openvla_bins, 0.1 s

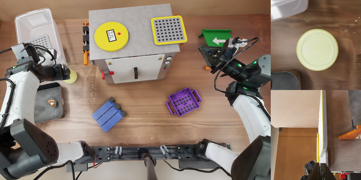R 241 -148 559, -77 -60 19, 2 29 96, 0. L -348 -78 709, -4 -12 99, 99 -12 3, 92. Camera 783, -1 -30 -96

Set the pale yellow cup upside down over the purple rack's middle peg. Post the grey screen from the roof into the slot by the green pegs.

126 127 129 129 128 128 0 128 128 128 128 128 128 248
